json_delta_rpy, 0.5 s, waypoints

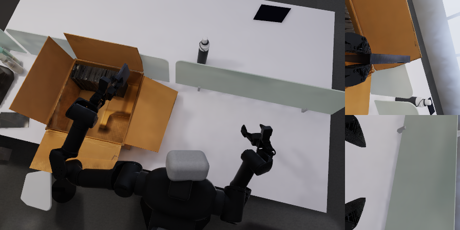R 477 -335 237, 77 23 -60, 26 -96 -3, 92. L 521 459 414, 86 -14 -49, -26 -95 -19, 15. Camera 12 3 1624, 29 9 -95, 23 -97 -3

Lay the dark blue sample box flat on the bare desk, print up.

{"left": {"position": {"x": 3.7, "y": -103.6, "z": -6.3}, "rotation": {"roll": 23.1, "pitch": -5.7, "yaw": -18.0}, "grip": 0.09}}
